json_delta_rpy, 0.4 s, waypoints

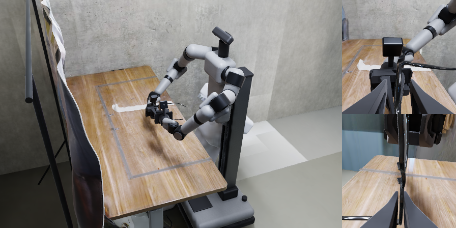R 365 -26 134, -7 100 -1, 100 7 6, 6. L 363 -1 213, -11 -99 0, -99 11 0, 28. Camera 856 1487 1252, -29 -77 -56, -94 35 0

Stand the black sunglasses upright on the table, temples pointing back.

{"right": {"position": {"x": 0.2, "y": -2.9, "z": -2.7}, "rotation": {"roll": -1.9, "pitch": 0.0, "yaw": 0.1}, "grip": 0.00}, "left": {"position": {"x": 0.9, "y": 16.8, "z": -0.3}, "rotation": {"roll": 0.1, "pitch": 0.1, "yaw": 0.2}, "grip": 0.45}}
